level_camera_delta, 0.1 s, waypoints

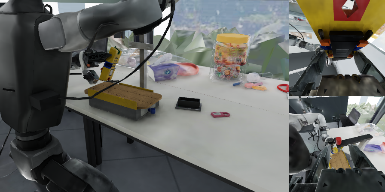R -48 47 742, -62 36 70, 76 2 65, 43. L -110 181 797, 96 -18 -21, 25 26 93, 64. Camera 359, 0 38 92, 100 0 0

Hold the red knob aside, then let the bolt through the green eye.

R500501499500501499501 L520484486506516474459
